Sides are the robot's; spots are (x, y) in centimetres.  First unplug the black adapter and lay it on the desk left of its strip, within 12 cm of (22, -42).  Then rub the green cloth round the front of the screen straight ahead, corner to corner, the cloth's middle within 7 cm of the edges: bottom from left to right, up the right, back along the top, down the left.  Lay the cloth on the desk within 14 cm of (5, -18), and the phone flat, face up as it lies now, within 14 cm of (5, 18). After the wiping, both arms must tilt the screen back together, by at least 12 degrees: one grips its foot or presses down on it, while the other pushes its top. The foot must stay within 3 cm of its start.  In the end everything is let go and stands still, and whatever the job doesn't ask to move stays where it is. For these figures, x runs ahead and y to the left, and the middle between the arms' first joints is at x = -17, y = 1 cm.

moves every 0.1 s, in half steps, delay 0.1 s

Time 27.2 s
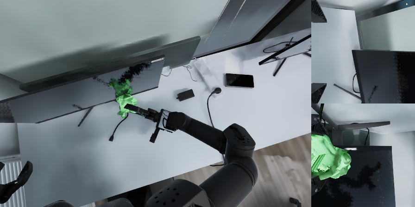C578 R462687288405491530509400498065e569632235 L360671230497556583600499504109e410636109

R534500519
R534498519
R534498519
R534498521
R527498517
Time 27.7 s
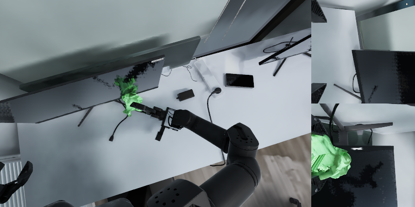C578 R469687290405491530509400498065e571630235 L360671230497556583600499504109e410636109

R527496517
R530496518
R534498519
R534498519
R534498519
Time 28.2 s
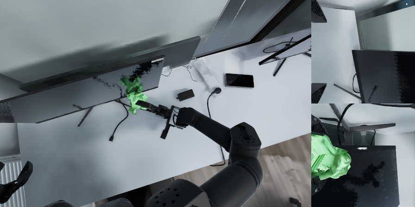C578 R476687293405491530509400498065e571628236 L360671230497556583600499504109e410636109

R532498519
R527498515
R529498516
R533498517
R534498519
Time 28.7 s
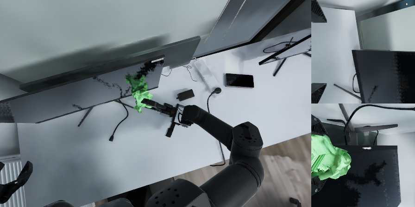C578 R482687295405491530509400498065e572627236 L360671230497556583600499504109e410636109

R533498517
R533498517
R535498517
R529498516
R529498516
